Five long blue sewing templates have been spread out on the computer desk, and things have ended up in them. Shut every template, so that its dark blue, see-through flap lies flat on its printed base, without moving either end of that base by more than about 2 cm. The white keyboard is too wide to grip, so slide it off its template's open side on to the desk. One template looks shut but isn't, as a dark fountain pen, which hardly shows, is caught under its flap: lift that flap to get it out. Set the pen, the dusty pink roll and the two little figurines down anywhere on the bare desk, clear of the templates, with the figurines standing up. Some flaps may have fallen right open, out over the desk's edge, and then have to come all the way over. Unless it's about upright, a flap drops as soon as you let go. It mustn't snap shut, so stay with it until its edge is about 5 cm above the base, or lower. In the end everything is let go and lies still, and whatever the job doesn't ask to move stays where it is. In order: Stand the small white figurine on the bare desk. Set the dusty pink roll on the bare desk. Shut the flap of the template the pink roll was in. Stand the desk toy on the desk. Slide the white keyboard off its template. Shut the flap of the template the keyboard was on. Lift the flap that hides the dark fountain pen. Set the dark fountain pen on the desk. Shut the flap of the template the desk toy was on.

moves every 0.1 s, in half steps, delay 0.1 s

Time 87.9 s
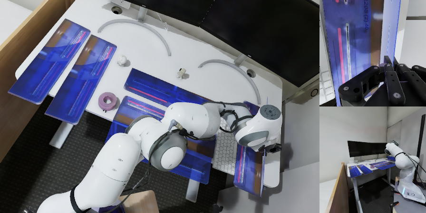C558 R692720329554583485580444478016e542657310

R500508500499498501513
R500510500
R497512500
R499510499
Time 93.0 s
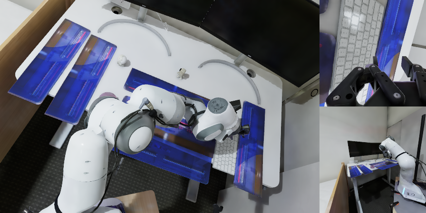C558 R655723352570571504571430506049e511641314

R311520569494428500500
R314516572496428499500
R315512573496426499500
R315510573497426497505
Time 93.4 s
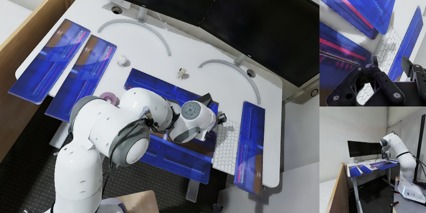C558 R631727365568569525563428530049e506630304

R320506572496426496505
R324502570497426494500
R328500568495428493500
R337500561494432492500
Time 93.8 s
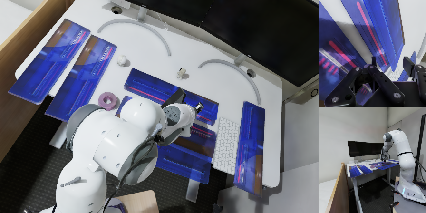C558 R607729379557567547546426549054e508624293

R346502557494434492500
R371504545494446492500
R395508532495456493500
R423508517496470496500
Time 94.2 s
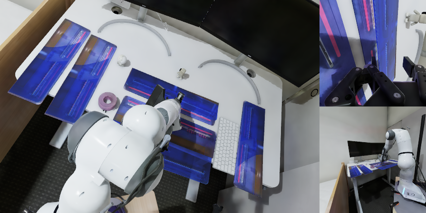C558 R587729389544566561527425561054e510622289

R441510509497476497500
R460508499497484500500
R474508493497490500500
R484508488
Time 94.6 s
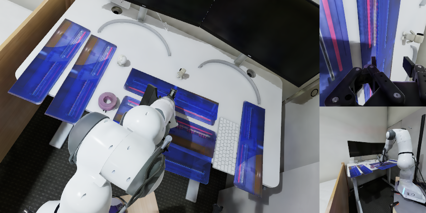C558 R582729392540565565520425563054e511621288

R485508487
R485508487
R485508487
R487506488
